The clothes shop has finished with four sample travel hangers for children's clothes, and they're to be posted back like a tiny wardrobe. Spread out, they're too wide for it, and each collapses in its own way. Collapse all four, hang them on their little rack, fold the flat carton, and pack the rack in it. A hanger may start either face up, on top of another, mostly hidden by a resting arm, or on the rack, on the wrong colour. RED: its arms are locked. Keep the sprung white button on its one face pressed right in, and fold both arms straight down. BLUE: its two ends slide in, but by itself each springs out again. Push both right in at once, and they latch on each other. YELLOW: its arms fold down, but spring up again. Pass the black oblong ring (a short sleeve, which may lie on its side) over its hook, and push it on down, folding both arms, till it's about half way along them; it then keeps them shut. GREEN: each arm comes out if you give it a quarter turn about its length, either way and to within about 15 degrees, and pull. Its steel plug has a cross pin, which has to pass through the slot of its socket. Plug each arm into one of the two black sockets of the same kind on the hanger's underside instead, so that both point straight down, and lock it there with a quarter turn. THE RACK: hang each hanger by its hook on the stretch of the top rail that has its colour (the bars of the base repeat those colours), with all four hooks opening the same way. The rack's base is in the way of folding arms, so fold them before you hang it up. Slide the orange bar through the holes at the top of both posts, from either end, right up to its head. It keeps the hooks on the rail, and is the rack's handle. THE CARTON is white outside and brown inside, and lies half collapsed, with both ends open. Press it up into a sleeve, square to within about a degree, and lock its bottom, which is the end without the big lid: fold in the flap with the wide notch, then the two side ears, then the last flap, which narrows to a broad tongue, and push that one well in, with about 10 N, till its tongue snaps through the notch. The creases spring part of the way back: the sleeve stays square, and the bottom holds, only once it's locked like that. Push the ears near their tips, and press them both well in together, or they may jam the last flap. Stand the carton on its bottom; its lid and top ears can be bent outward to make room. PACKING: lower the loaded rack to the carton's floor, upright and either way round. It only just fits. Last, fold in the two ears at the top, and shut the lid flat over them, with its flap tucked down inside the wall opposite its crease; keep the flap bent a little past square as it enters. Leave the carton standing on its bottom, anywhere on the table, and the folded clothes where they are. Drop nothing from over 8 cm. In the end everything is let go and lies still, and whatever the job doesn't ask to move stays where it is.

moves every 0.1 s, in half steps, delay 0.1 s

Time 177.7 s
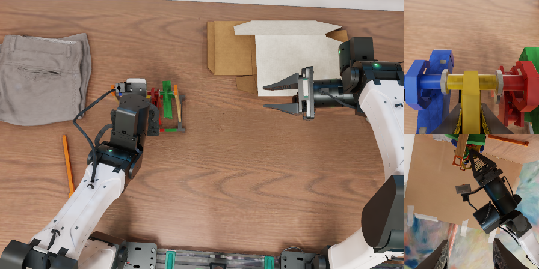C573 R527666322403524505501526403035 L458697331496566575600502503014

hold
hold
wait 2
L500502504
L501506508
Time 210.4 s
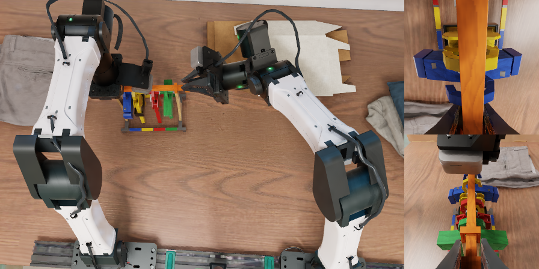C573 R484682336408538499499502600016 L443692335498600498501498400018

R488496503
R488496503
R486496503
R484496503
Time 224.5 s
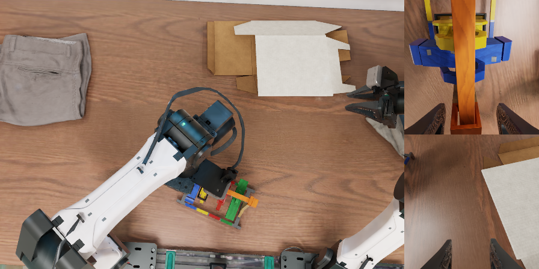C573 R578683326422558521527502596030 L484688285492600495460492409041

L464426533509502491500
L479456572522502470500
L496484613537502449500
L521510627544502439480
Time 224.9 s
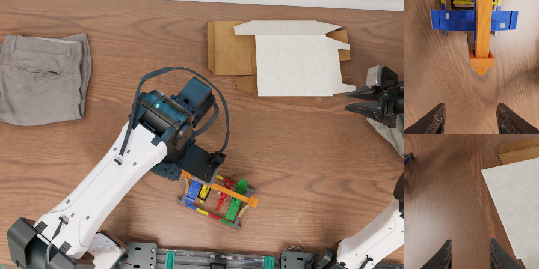C573 R578683326422558521527502596030 L480681294501600501462502407041

L536532608536506439480
L563546594532508438491
L578550585530508436500
L591556576528506438500
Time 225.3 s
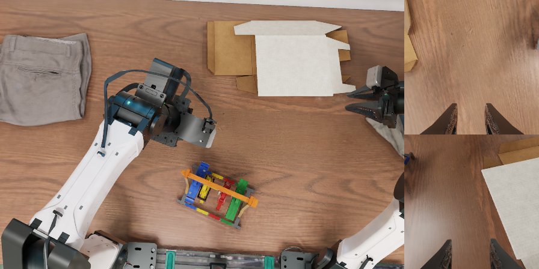C573 R578683326422558521527502596030 L488687318535589529469540414022

L597568569522504438500
L598578561516500441500
L600584555512500439500
L591584540501500454500
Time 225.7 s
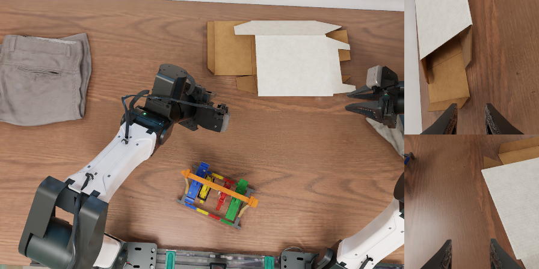C573 R578683326422558521527502596030 L505697336563560548486571431022

L578588529490500467500
L566574527489498481500
L558562532491496489500
L542520533495494492500
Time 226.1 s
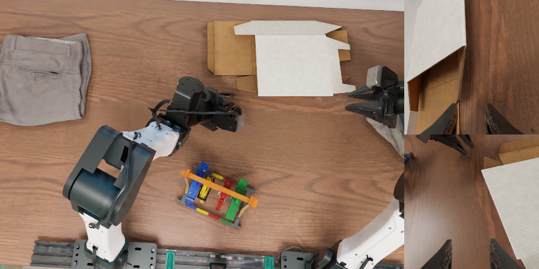C573 R578683326422558521527502596030 L517714340573551547495572430022

L524488532501494492500
L510472529503492492500
L506476526504492494500
L506478524504494494500
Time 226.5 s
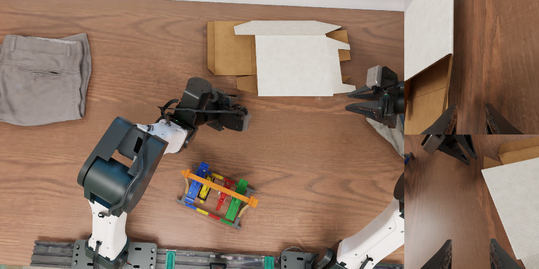C573 R578683326422558521527502596030 L521717341573551545496570429022

L506478524506494496500
L503484520504494496500
L499492512
L498498506
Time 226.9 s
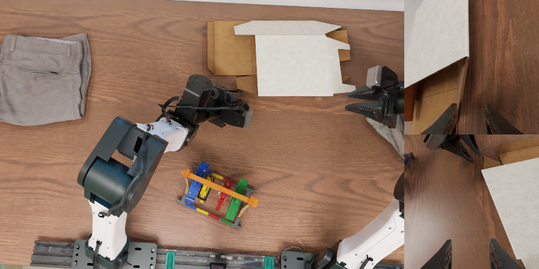C573 R578683326422558521527502596030 L522714344574548548498571430022

hold
hold
hold
hold
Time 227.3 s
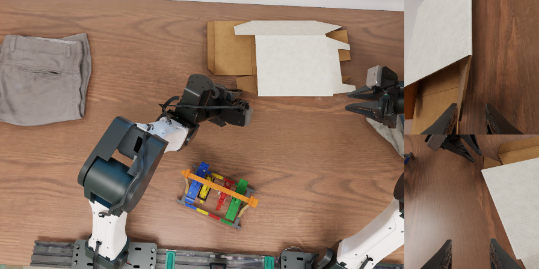C573 R578683326422558521527502596030 L522714344573548548499571430022

L513502507502502500500
L525504512504502500500
L535510518
L541516517
L541520517
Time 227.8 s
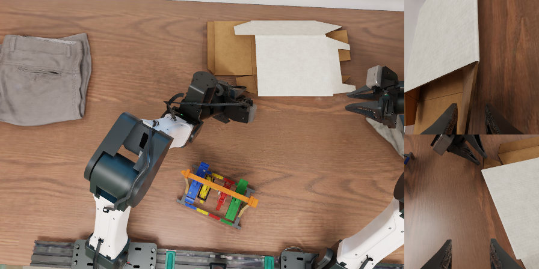C573 R578683326422558521527502596030 L525715347573547549499572431022

L533518516
L527518512
L518510505
L516510503
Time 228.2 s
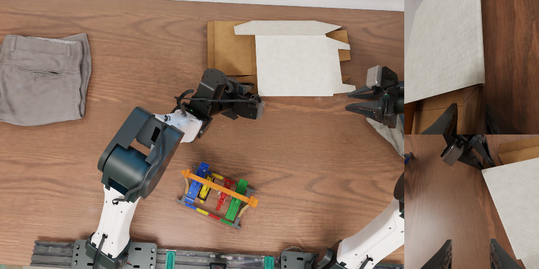C573 R578683326422559521527502596030 L530718351574547549499573431022

L516510501
L516512503
L516514501
L516514503
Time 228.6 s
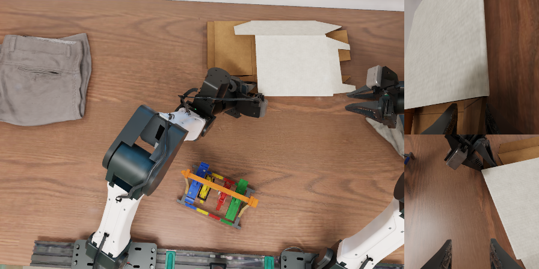C573 R578683326422559521527502596030 L532719352574546549500573432022

L516512501
L512510497
L508508495
L506506494
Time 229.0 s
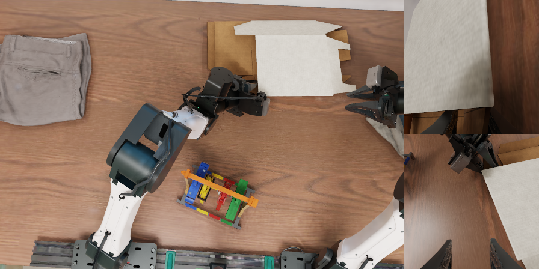C573 R578683326422559521527502596030 L534720353573546550500573432022

L506506494
L505506492
L505506492
L504506494
L504504496
L502502498
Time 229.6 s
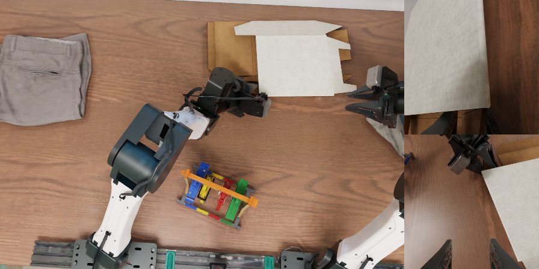C573 R578683326422559521527502596030 L535720353573547549499573431022

hold
hold
hold
L500500500500500500489
L500500498500500500489
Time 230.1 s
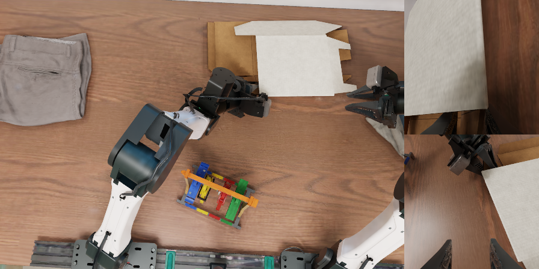C573 R578683326422559521527502596030 L535721353573547549499573431019

L500500500500500500494
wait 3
L504502502
L508504501
L508504501
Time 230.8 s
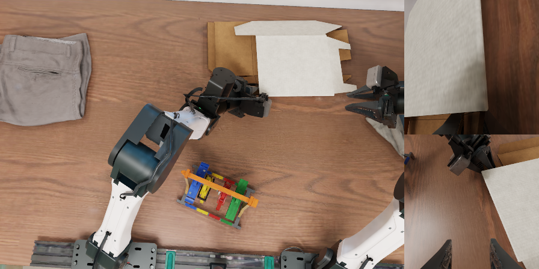C573 R578683326422559521527502596030 L535721353574547549499573431011

L504504500
hold
hold
L500500502500500500488
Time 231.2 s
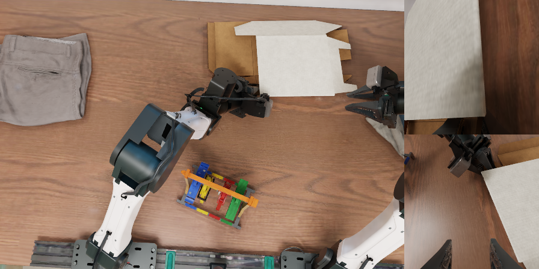C573 R578683326422559521527502596030 L536721352574547548499573431011

L500500502500500500488
L497512492
L495518488494500502500
L495518488494500502500
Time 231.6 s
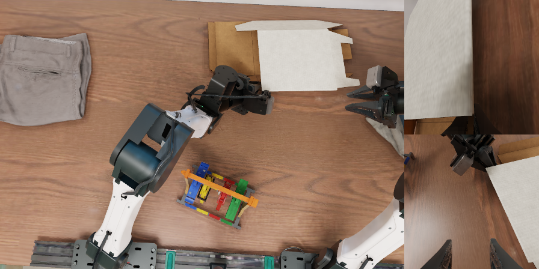C573 R578683326422559521527502596030 L537719354574545550500574433003

L495518488
L479506489484502503497
L461494491472502504497
L447486486464504502497
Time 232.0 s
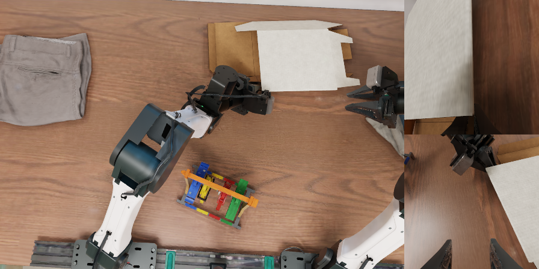C573 R578683326422559521527502596030 L536718353574547549500572431003

L437484484464504500497
L427486483464504498497
L420488479464504498497
L414490478464502498497
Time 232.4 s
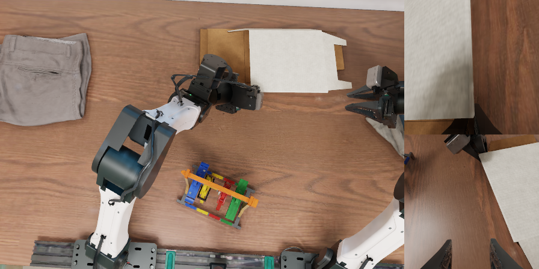C573 R578683326422559521527502596030 L528716350574557535496556417003

L412490476464502500498
L408492474464502500497
L406494476466502500497
L404496479468504500497
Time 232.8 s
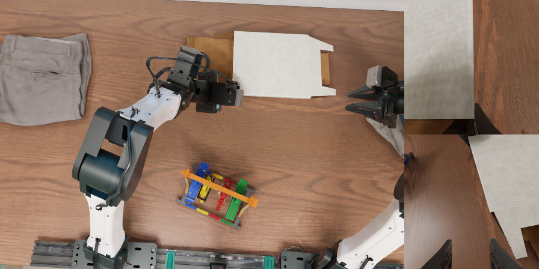C573 R578683326422559521527502596030 L515715344575564519494535407003

L404496481470502502497
R488510525500500502470 L411498486474502502497
R475520550500500502470 L419498492478502504497
R472524558498500504491 L434500501486502505497
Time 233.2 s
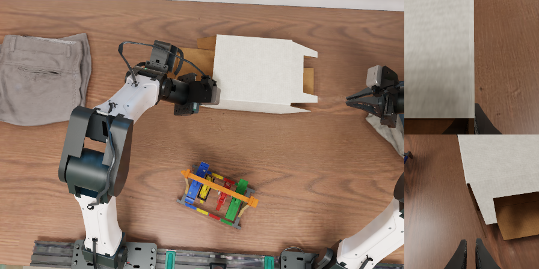C573 R578684328422559522527500596005 L501713337575566502491513401003

R463532569493500509500 L438502504492502503497
R465544577491502511500 L434502501492504503497
R469544570491504509500 L436502502494504502497
R465542571491504509500 L434504501
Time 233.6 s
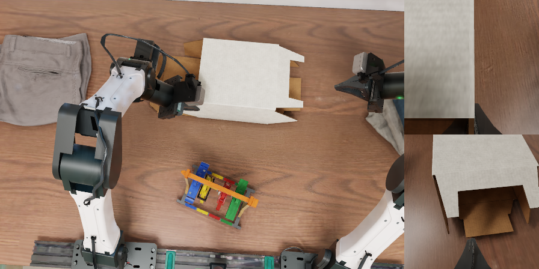C573 R573687338422559522525497597000 L492713333574567491489499401003

R467538570491504509500 L436504498508504501497
R467540568491504511500 L435504494508504503497
R475538546489502511500 L454504497508504503497
R479534540489502509500 L470504502510504503497
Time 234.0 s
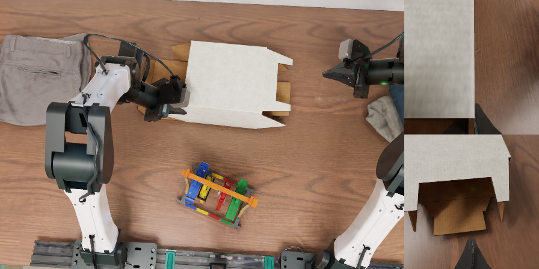C573 R568691348422558523526497597000 L484713331574566488488496401003

R481530539492502507500 L478504506510502503497
R479530538492502507500 L480504507508500503497
R478532534492500507500 L480504507508500503497
R482532529492500507500 L482504507508500505497
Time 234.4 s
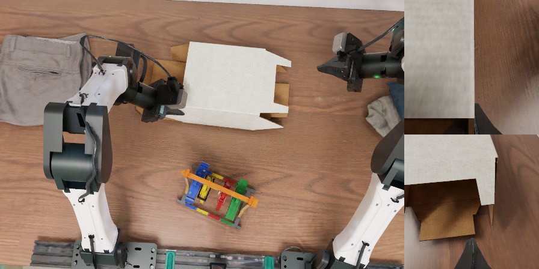C573 R566692353422558523527498596000 L483713330575566488487497401003

R484532527492500507500 L482504507506500506497
R486530525492500507500 L486502507506500506497
R484530525494500506500 L488502507506500506497
R484532523494500506500 L488502507504500506497
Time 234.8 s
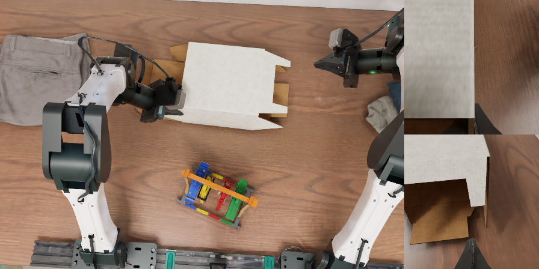C573 R565693356421557523527499596000 L483713330575565489487498401003

R485530519494500506500 L490502505502500506497
R487528515494500506500 L492502505
R489526513494500504500 L494502504
R491524511494500504500 L496502504
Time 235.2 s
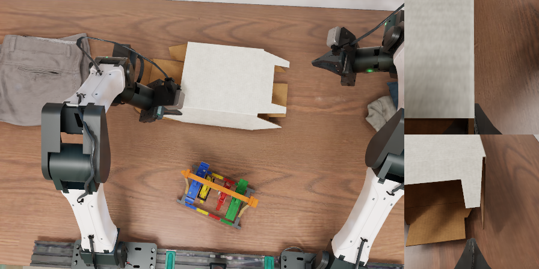C573 R565694357421557523527499596000 L482713331575565489487499401003

R491524511494500504500 L496502504
R491524511494498504500 L496502502
R490522507494498504500
R494514502 L498502504
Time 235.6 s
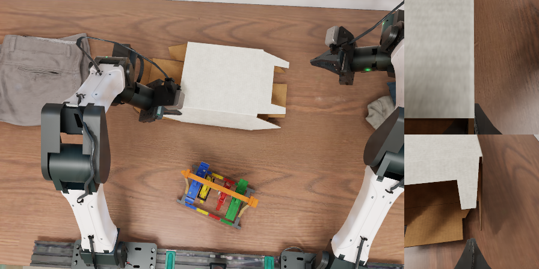C573 R564696358420556522527500596000 L482713331574566489487499401003

R498504500 L498502504
hold
hold
hold
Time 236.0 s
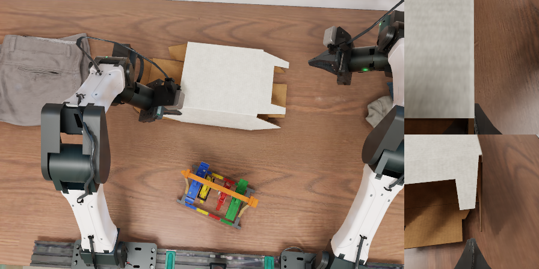C573 R563697359420556522527501596000 L482713331574566489487499401003

hold
hold
hold
hold
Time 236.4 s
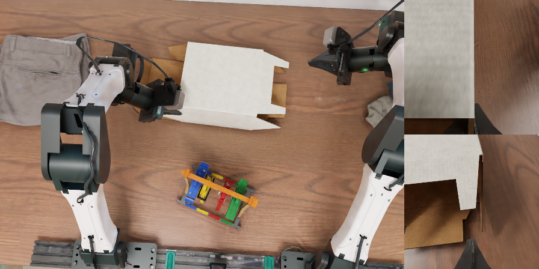C573 R563697359420556521527502596000 L482713331574566489487499401003

hold
R470498504500502498500
R443496510502504496500
R428492503496506496500
R420468500496508494500
R424452505499510492500
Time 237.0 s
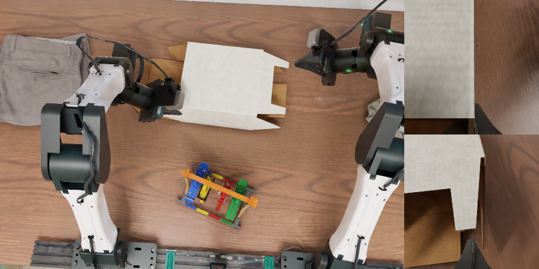C573 R554702361420556521526501596000 L482713331574566489487499401003

R438454504497512492500
R464466497494510494500
R489476493494510494500
R506502496500508494500
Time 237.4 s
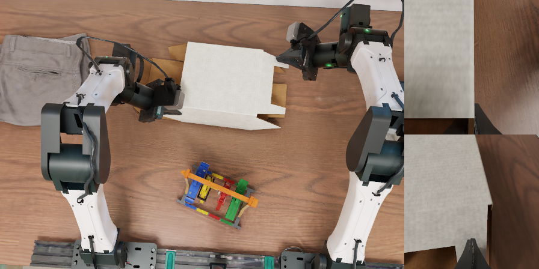C573 R543699363421557522528502596000 L482713331574566489487499401003

R508524497504506494500
R502532496502506494500
R496536494500504494500
R485536493498504494500
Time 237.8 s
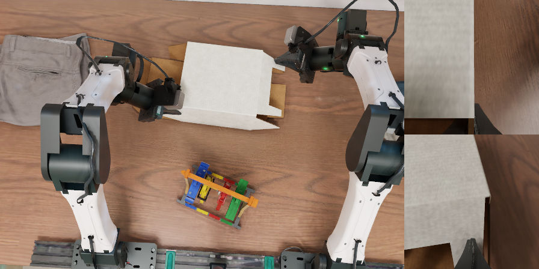C573 R543703363421556524530501595000 L481713331573567490486500401003

R476538494497504492500
R467536492495502492500
R465532492493502492500
R463526493494502494500
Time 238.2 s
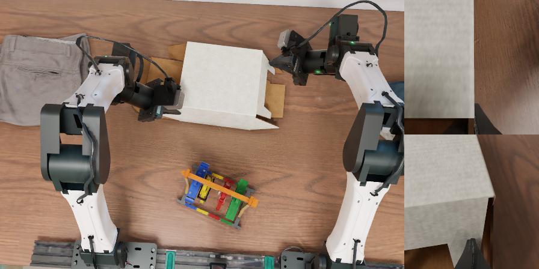C573 R540708364422557526531499595000 L481713331573568490487500401003

R461526493494502496500 L504500500
R459522489492502497500 L508500497
R459520487492502497500 L510500497
R467518486492500497500 L510500497
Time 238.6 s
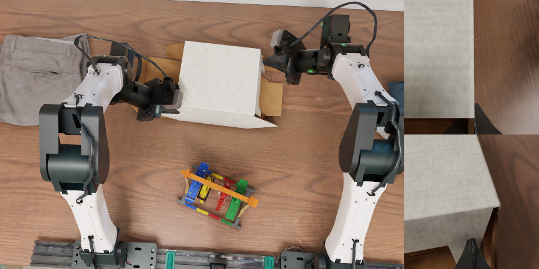C573 R536709366422557527532498595000 L480713331573568491487500401003

R473516486494500496500 L510500495
R508512477496500496500 L508500497
R538508469 L508500497
R554502468 L506500498
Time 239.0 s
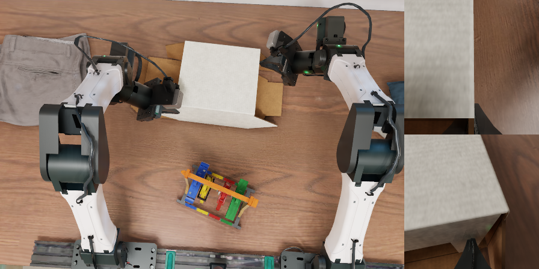C573 R535711364423558525532501595000 L480713331573568491487500401003

R575494477 L506500498
R593490482508498497500 L504500498
R597490483510498497500 L504502498
R570486497516496497500
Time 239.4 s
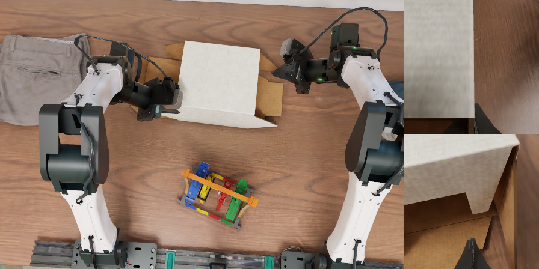C573 R545713359423560522533508594000 L480713331573568491487500401003

R552494532516496499500
R542504557512496499500 L504502498
R536510558508496499500
R514520551508498497500
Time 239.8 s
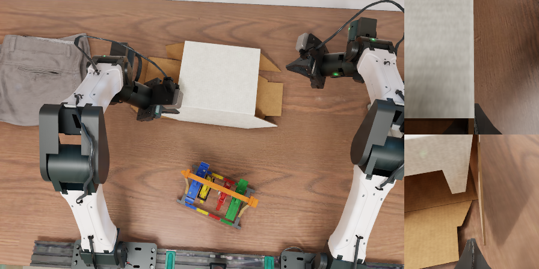C573 R553712364423559523531504595000 L480713331573568491487500401003

R495524550508500497500
R468532536506500500500
R447540522
R452530503
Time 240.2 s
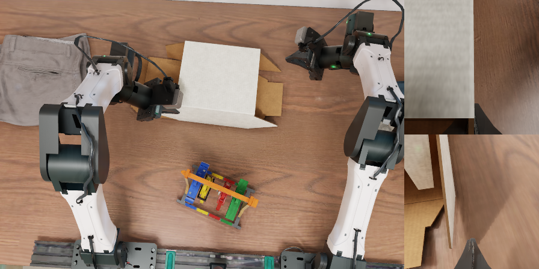C573 R553716373423558526531498595000 L480713331573568491487500401003

R469524488490502501500
R490512469492504499500
R494508448494504498500
R494492440
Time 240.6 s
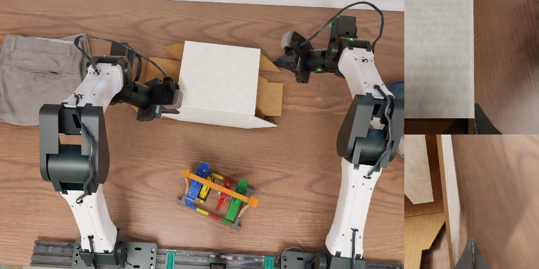C573 R546723370422558523530502595000 L480713331573568491487500401003

R491460455506504496500
R482448465510502495500
R471456464508502495500
R458466467
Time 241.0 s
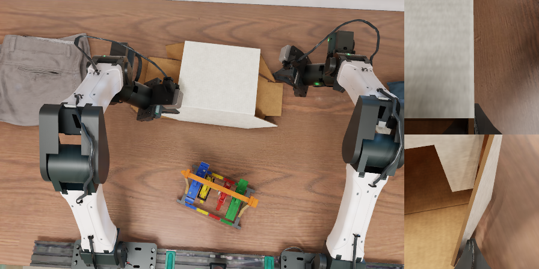C573 R545723362422558524531503595000 L480713331573568491487500401003

R452472469
R450472479
R453472485
R455472491
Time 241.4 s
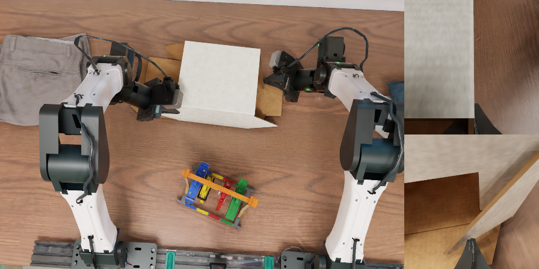C573 R538723359423559524531501595000 L480713331573568491487500401003

R457470493
R472470496
R484470495
R517466485504492496500 L504502498
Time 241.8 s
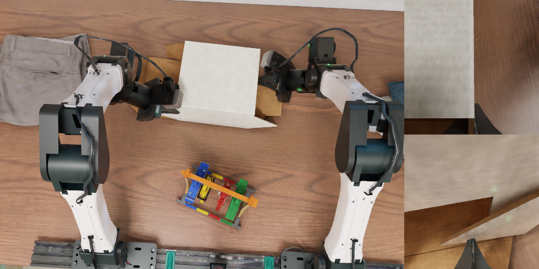C573 R533723358423559524532503595000 L480713331573568491487500401003

R545462477503482492500
R551456488513480491500
R568456503528480492500
R579474486522482492500
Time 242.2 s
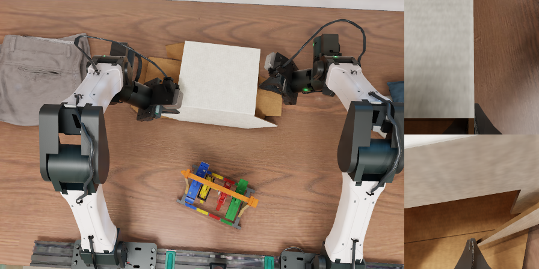C573 R537720353423562514525509596000 L480713331573568491487500401003

R573484481518484495500
R572490475518488495540
R570496463516490497540
R567498457514494497540 L502502498
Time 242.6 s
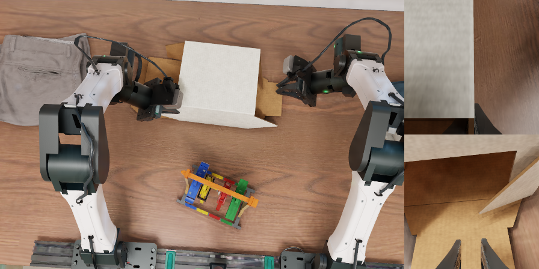C573 R548718349423563512520506598028 L480713331573568491487500401003

R546502437512496497540
R521496422512496497540
R508482437512496497524
R502474440514496497509
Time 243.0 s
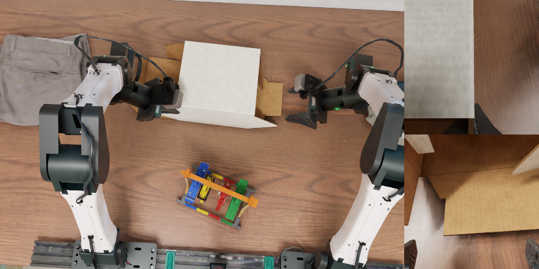C573 R554722338423563510518508598087 L480713331573568491487500401003

R503480434514498497500
R504484438512500497500
R488484469512500497500
R472482496512500497500
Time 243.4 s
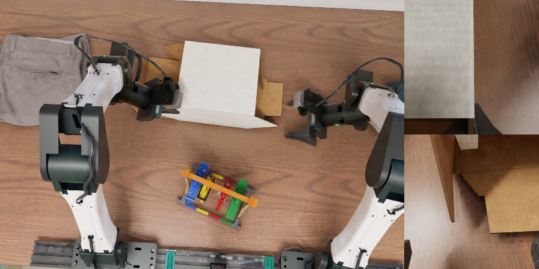C573 R553722329423563510517505598092 L480713331573568491487500401003

R460482503508502497500
R454482499
R460482497
R478480496
